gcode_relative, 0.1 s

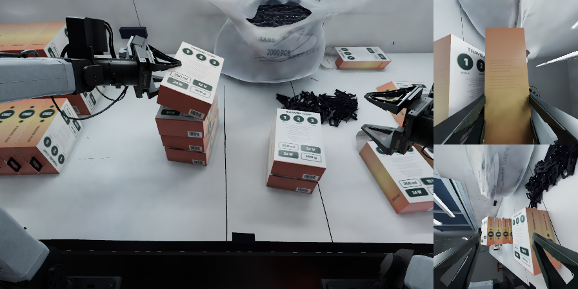R 317 -325 205, 78 57 -24, -7 -31 -95, 86. L 430 115 233, 41 -87 -28, -7 -33 94, 56. Camera -81 0 550, 66 2 -75, 1 -100 -1

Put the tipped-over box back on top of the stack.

T1 G91 G1 X0.0 Y0.0 Z0.0 A0.0 B0.0 C0.0 S86.0
T2 G91 G1 X0.2 Y0.4 Z-0.1 A0.0 B-0.1 C0.1 S55.7
